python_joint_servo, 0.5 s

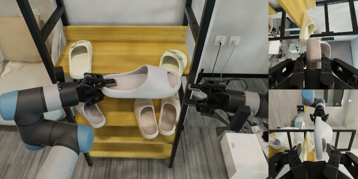R joints -210 -61 36 25 -19 -269, 599 -170 911, 19 98 0, 1 0 100, 61. L joints -189 -81 83 -167 -145 -74, 601 89 941, 42 -90 -14, 0 -16 99, 25. Camera 151 -9 1401, 69 3 -72, 4 -100 -1
right.servo_j([-3.661, -1.067, 0.634, 0.432, -0.332, -4.702])
right.gripper.move(0.061)
left.servo_j([-3.292, -1.419, 1.451, -2.922, -2.533, -1.293])
left.gripper.move(0.025)

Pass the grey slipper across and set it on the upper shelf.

right.servo_j([-3.648, -1.016, 0.542, 0.483, -0.346, -4.745])
left.servo_j([-3.269, -1.400, 1.399, -2.758, -2.642, -1.150])
left.gripper.move(0.000)
